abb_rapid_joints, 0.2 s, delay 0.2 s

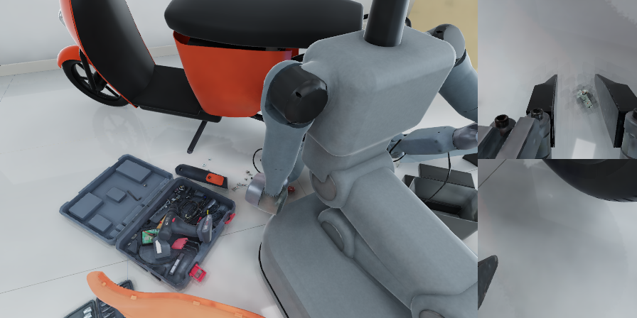R joints -105 55 30 92 24 6 -12, 290 -335 98, 76 22 -60, 28 -96 0, 101. L joints 61 -85 22 -74 -42 9 -53, 416 -13 42, 68 6 -73, 9 -100 0, 28. Camera -390 541 1033, 62 -32 -71, -46 -89 0
T_ROB_R: MoveAbsJ [-105.3,55.3,30.3,92.1,24.1,6.3,-11.6], vmax, fine, tool0;
T_ROB_R: g_MoveTo 101.4;
T_ROB_L: MoveAbsJ [60.9,-85.3,22.3,-73.7,-41.9,8.7,-52.8], vmax, fine, tool0;
T_ROB_L: g_MoveTo 27.8;

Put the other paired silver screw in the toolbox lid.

T_ROB_L: MoveAbsJ [57.8,-85.6,26.7,-68.8,-45.5,4.7,-53.5], vmax, fine, tool0;
T_ROB_L: g_MoveTo 27.7;
